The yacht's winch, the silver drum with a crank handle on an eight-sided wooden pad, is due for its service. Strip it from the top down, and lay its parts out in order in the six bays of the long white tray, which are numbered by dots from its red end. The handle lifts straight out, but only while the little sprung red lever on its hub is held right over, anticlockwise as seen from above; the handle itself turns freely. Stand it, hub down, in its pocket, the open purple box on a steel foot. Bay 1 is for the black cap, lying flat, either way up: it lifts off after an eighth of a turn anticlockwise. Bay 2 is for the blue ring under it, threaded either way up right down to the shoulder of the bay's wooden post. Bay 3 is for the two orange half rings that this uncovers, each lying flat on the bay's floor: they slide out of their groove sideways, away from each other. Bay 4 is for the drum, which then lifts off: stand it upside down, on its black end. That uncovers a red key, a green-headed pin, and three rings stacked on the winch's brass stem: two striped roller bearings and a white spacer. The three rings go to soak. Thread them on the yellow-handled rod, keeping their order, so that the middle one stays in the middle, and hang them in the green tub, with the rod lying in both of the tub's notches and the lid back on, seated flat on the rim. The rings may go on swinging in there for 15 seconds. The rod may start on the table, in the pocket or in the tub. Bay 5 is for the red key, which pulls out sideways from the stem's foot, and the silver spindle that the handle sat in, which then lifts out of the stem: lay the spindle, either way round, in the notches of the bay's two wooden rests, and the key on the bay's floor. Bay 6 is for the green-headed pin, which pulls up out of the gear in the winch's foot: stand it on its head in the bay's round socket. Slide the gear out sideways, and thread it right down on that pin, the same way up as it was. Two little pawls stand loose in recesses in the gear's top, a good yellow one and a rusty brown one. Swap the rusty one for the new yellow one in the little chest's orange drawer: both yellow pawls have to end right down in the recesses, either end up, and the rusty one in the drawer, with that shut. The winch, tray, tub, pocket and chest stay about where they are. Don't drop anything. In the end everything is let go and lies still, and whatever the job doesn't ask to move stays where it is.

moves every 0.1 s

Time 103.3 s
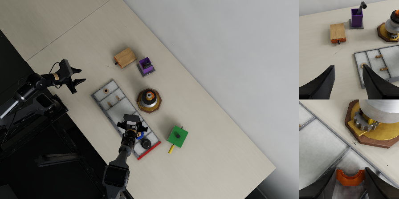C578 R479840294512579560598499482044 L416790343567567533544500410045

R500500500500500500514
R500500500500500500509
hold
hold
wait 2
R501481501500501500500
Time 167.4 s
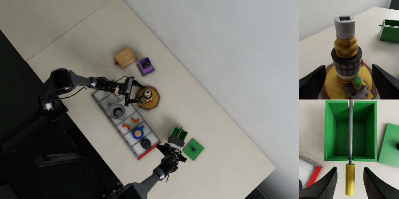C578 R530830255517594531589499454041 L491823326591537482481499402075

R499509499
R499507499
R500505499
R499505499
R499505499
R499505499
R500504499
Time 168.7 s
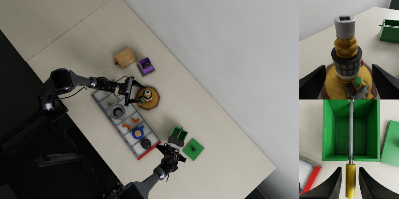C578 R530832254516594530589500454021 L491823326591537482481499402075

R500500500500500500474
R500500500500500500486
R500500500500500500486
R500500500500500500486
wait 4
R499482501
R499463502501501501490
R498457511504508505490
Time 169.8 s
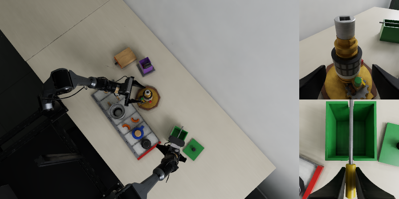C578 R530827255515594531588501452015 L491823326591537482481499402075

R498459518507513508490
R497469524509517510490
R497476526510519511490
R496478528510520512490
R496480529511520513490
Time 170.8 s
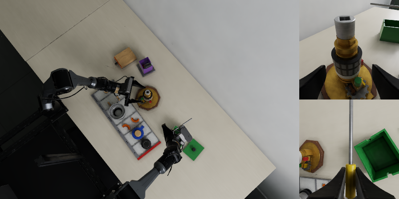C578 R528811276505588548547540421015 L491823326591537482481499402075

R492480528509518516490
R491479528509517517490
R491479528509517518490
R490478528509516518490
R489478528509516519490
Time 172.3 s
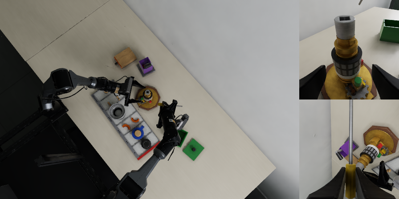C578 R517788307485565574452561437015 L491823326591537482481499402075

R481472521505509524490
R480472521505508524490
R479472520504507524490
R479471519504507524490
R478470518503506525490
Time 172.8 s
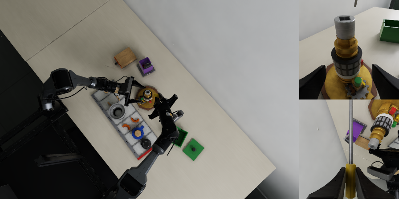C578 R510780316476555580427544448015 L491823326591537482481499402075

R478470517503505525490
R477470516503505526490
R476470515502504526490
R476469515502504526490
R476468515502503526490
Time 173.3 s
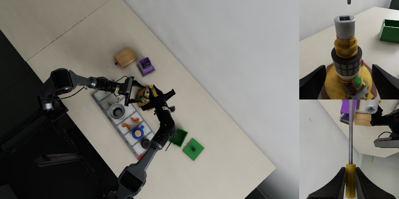C578 R503770323467542585411518457015 L491823326591537482481499402075

R480478511502502520490
R485488507502501514490
R489496505502500510490
R492500503501500508490
R494500502500500505490
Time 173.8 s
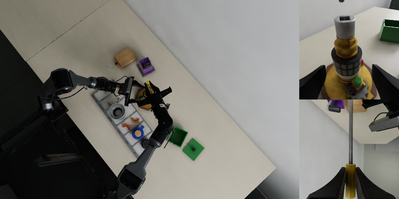C578 R498767326462535586409503459015 L491823326591537482481499402075

R497498500
R498497500
R499496500
R499496500
R498497500
R499497500
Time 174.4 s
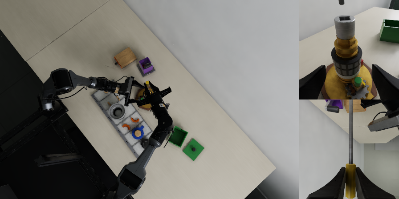C578 R497768326462534586409502459015 L491823326591537482481499402075

R499497500
R499497499
R499498499
R499498499
R500498499
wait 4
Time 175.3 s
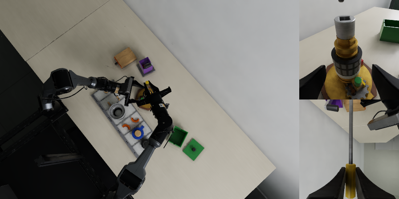C578 R497767326462534586409502459015 L491823326591537482481499402075

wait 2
L508504500
L514507500500501500500
L517507500
L513503500
L511502498
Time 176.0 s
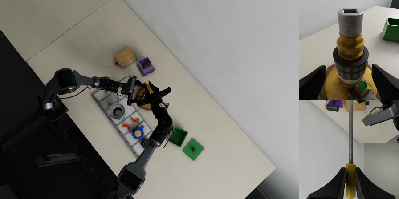C578 R497767326462534586409502459015 L495826327591537482481499402075

L511502497
L512502496
L512502497
L512502497
L512501498
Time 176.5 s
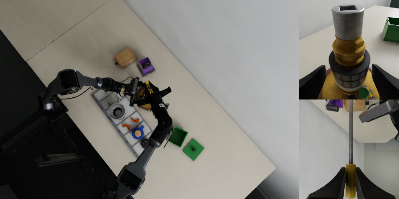C578 R497767326462534586409502459015 L498827326591537481480499402075

L510501498
L507500499
L505499499
L504499499
L504498499
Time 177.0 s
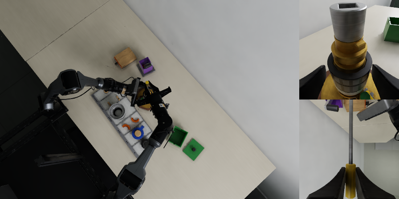C578 R497767326462534586409502459015 L499828325591537481480499402075

L504498499
L503499499
hold
hold
hold
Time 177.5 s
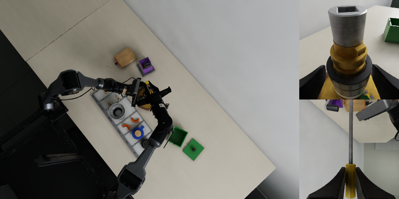C578 R497767326462534586409502459015 L500827325591538482481499402075

L500499500500500500492
L500499500500500500492
L500500500501500500485
L500499500501500500485
L500499500501501500485
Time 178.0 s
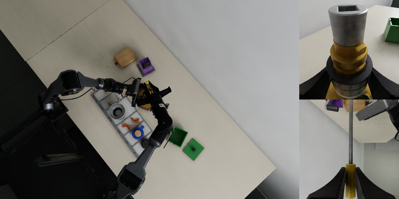C578 R497767326462534586409502459015 L500828325591538482481499402054

L500499500501501500485
L500499501500500500485
L500499501500500499492
L500499501500500499492
L500499501500500500492
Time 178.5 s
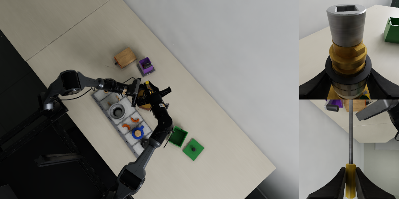C578 R497767326462534586409502459015 L500828325591538482481499402051

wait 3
R500501500 L500492500
R499501500 L500485500
R499502499 L500477500
L500469500
R500501499501500501490 L500463500
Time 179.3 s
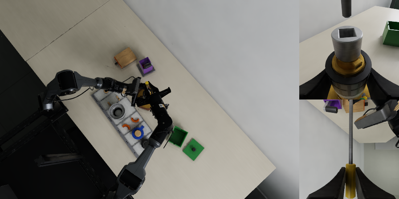C578 R497768326461534586409500459015 L500822325590539482480499402051

L500460500
L500459500
L500459500
L499459500
L499460500
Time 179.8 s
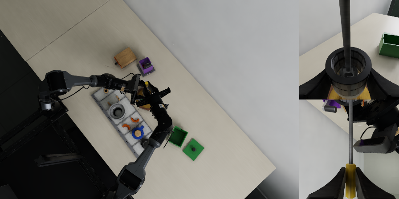C578 R497768326461533586409500459015 L500807325590538481480499402051

L499472500
L499474501
L499476501
L499475501
L500479501
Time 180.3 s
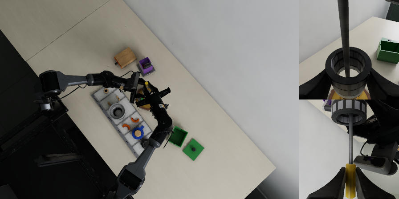C578 R496768326461533586409501458015 L500798324590538481480499402051

L500481501
L500483502
L499484502
L499484502
L500484502
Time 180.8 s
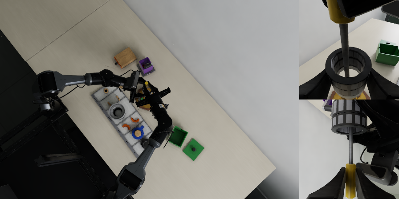C578 R496768326461533586409501458015 L500794324590539481480499402051

L500484502
L500484501
L500488502
L500490502
L499492502
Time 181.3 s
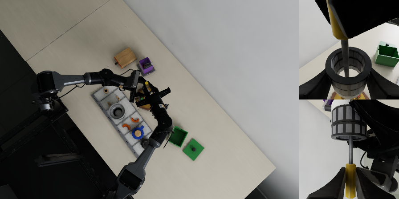C578 R497768326461533586409501459015 L500792324590539481480498402051

L500492502
L500493502
L500493503
L500494502
L500495501
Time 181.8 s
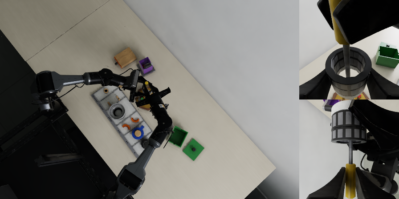C578 R497768326461533586409501459015 L500790325591538482481499402051

L500498500
hold
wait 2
R497501493502497494490 L500499494504504495490
R494501485505494489490 L500498488507507490490
R492500480507491485490 L500498483510510486490
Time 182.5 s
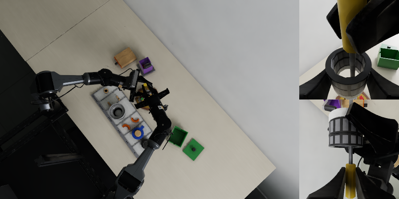C578 R495768323460534585411508455015 L501789324593533481478505403051

R493500478508490483490 L499499479510512485490
R494500478508490483490 L499500476511513485490
R492501477508489483490 L499503475511513485490
R491502476507489483490 L499506474512512486490
R491502476506489482490 L499506474512512486490
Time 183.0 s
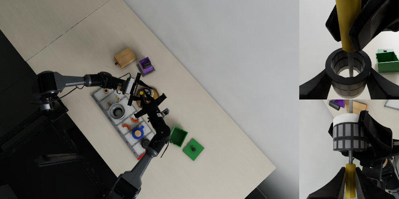C578 R492768315458534584422534448015 L501786318594517471468527409051

R491502476506489482490 L499505475512511487490
R491503476505489482490 L499505475512511487490
R492505476504489481490 L498505475513511487490
R492506475504490480490 L498505475513511487490
R491507475503490480490 L497505475514510488490
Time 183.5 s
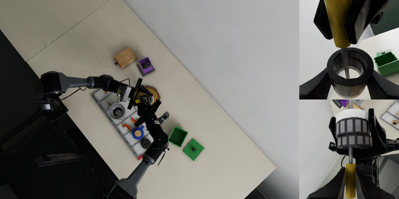C578 R489768306457538582441556443015 L501785310592506461463551422051

R491508475503490480490 L497505476514510488490
R491509475502491480490 L497505476514509488490
R491510475502491479490 L497505476514509488490
R493510476502492479490 L498504475515509488490
R495511477502493479490 L498503475516509488490
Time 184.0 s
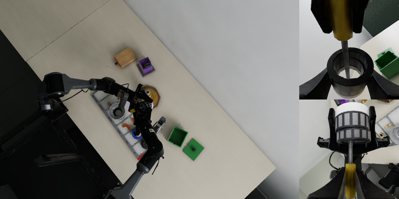C578 R484770296459546579465572440015 L501784303588501452466571439051

R496512477501494478490 L498503475517509488490
R497512478501495478490 L497502475517509488490
R498512478501495478490 L497502475517508488490
R497512479501495478490 L497503475517507488490
R497513480500495477490 L498503475517507489490
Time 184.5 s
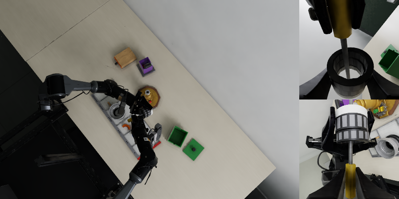C578 R482773287468554578491580440015 L500783295584500445475589462051

R497513480500496477490 L498503475517506489490
R497513480500496477490 L498503475517506489490
R498513481500497477490 L497504476518505489490
R500510488500498484490 L498505483512503493490
R501509489500498485490 L499506485511502494490
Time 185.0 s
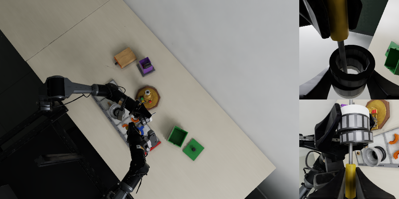C578 R479777280481560577514580441015 L500782288580501440487598483051

R501508489500498485490 L499504486511502495490
R501508489499498485490 L499503486511502494490
R502506493499499489490 L499502489508501496490
R502505494499499490490 L498501489507501496490
R502506494500499490490 L498500489507501496490
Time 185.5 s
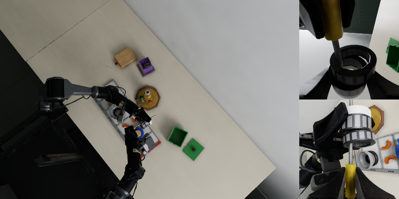C578 R479779276488563577526577441015 L500783284580504440492600496051

R502506493500499489490 L498500489508501495490
R503506492500500488490 L498500489508501495490
R503505493499500489490 L498500490507500496490
R503504496499500492490 L499500493504500497490
R503502499499500495490 L499501495
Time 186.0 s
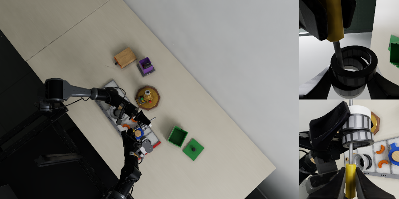C578 R478780273495563577534574442015 L500782282580505440498600506051

R503502500 L498502496
R503501500 L498502496
R503501500 L498502496
R502501500 L498502497
L498502498
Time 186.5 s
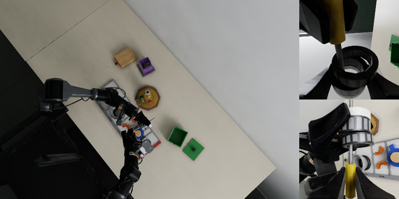C578 R479781273496564577536573441015 L499782281580505440499600506051

L499502499
hold
hold
hold
L499500499500501500537
L499500499500501500537
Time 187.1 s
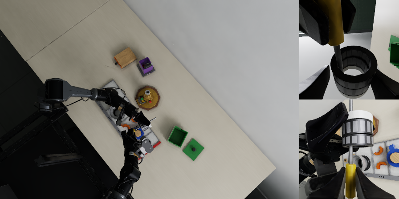C578 R479781273496564577536572441015 L499782281580505440498600506072

L500500499500500500525
L500500500500500500505
hold
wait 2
L488500509499499501500
L476500518
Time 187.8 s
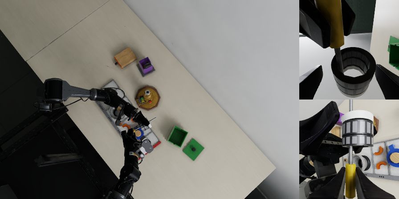C578 R479781273496564577536572441015 L497782281579505439498600505087

L468499526499498501500
L478498522
L477499521497496501500
L473501523494494502500
L471502524490491504500
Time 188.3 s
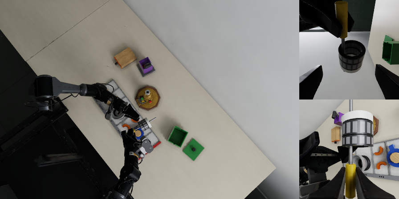C578 R479781273496564577536572441015 L485783289582504443494600500087

L474501526487488506500
R511508496495496497490 L477500525484486507500
R521516492490492493490 L478500525482485507500
R528522489486488490490 L478500525481485507500
R529523487484486489490 L478501525482484508500
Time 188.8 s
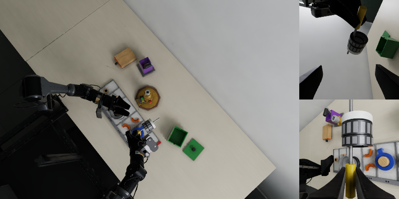C578 R486786271496572569545563437015 L474783298591502458487597477087

R530523486484486488490 L477501525482484508500
R530522486485486488490 L477503525482483509500
R531522486485486487490 L477506525482483510500
R531522485486486486490 L478507525482483510500
R532522485486486486490 L477508524481483510500
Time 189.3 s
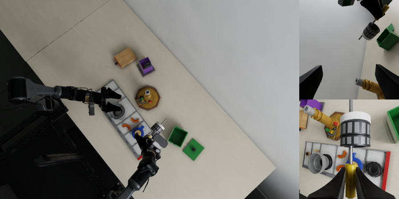C578 R498796266499585552567539437015 L464783307598504480486587452087

R532522485486487486490 L477508522481484510500
R533521486487487486490 L476508522481484510500
R533521486488487485490 L476508522482484510500
R534520486489487484490 L476509521482484510500
R536519487490488483490 L476510521481485510500
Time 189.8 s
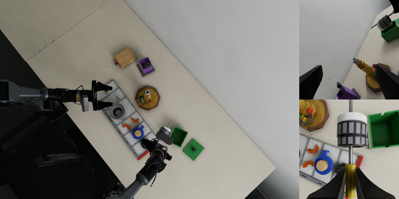C578 R510807260508593536584514447015 L454783316599512500491571430087

R535516489493491486490 L475510521481485510500
R532514490495493489490 L475510521481485510500
R533512490497496493490 L474510521481485510500
R534512489498498495490 L474511520480486510500
R533511489500500497490 L474511520480486510500
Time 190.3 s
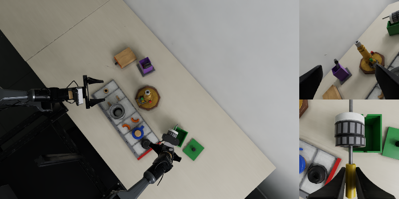C578 R522814255515594530589500454015 L443785323596524515500551414087

R532510490 L474510521480485510500
R521505495 L474508521481485510500
R512500499 L475505521481485509500
R506497501 L475504520482485509500
R504496502 L474504520482484509500
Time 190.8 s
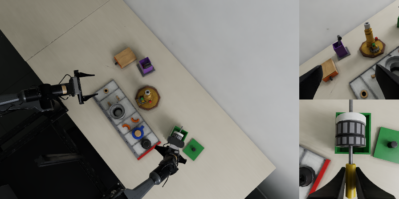C578 R528817253516594531589499455015 L432788332587541526515530406087

R504497501 L474504519481484509500
R504497501 L474504519481484509500
R503498501 L483502511487490506500
R502499500 L485502509489492506500
L485501509490492506500
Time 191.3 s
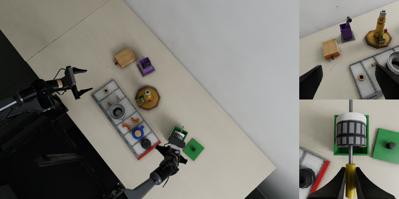C578 R529816253516593532589500454015 L423790338577555532531512406087

L484501511490492506500
L489500507493495504500
L492500504495496503500
L493499504495496503500
L492499505494496503500
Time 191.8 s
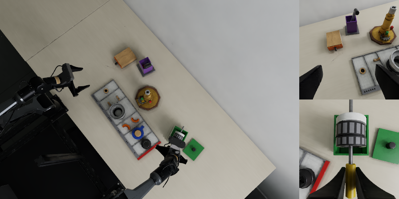C578 R529816253516593532589500454015 L419790341572561533539505408087

L491499506495496503500
L492500505495496503500
L493500505495497503500
L494500504495497503500
L496501502496499502500
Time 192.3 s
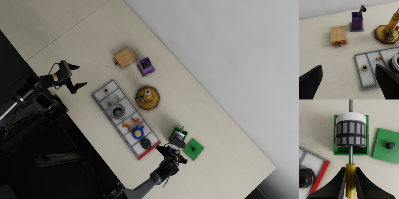C578 R529816253516593532589500454015 L416789343568564535545501410087

L499502501497500502500
hold
hold
hold
R501507500
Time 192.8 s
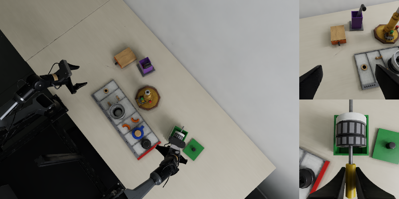C578 R529816253517593532589500454015 L416789343568565534544500410087

R501515501
R501523500
R498528499
R497522498
R497518498
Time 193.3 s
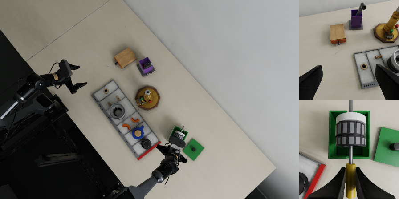C578 R530824254517593532589500453015 L416790343567566533544500410087

R497516498
R496515497
R496514497
R496513497
R496513497
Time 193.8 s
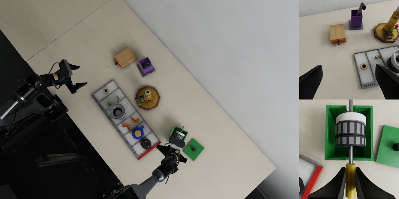C578 R531828254518593533589499453015 L416790343567566533544500410087

R495511497
R495511497
R495512497
R495511497
R495510497
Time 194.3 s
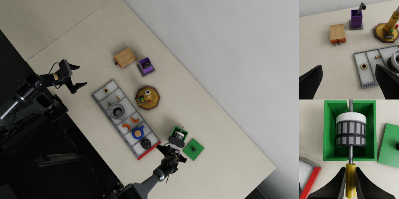C578 R531831254518593533589499454015 L416790343567566533544500410087

R495508497
R495506497
R495505497
R495504497
R495504497
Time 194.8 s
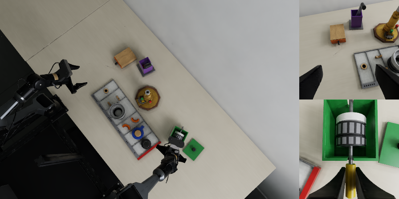C578 R530832254517593532589500453015 L416790343567566533544500410087

R496503498
R497502499
hold
hold
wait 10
R500501499499500500522
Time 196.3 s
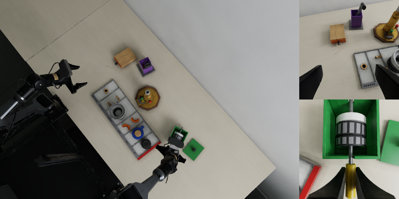C578 R530832254517593532588500453017 L416790343567566533544500410087

R500501499499500500522
R500500499499500500516
hold
hold
hold
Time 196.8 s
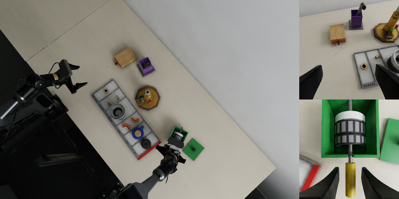C578 R530832253517593531588500453035 L416790343567566533544500410087

hold
R501481501500499500500
R503462501501498500500
R515462501502491499500
R526472501504484498500
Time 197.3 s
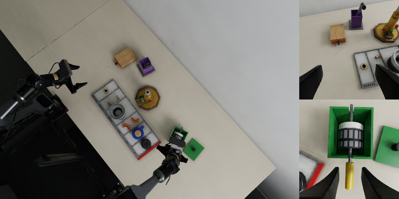C578 R532824254515593532591500458035 L416790343567566533544500410087

R538485499504481498505
R542493500505480498505
R535497500504483499500
R534501500504483499500
R533503501504484500500
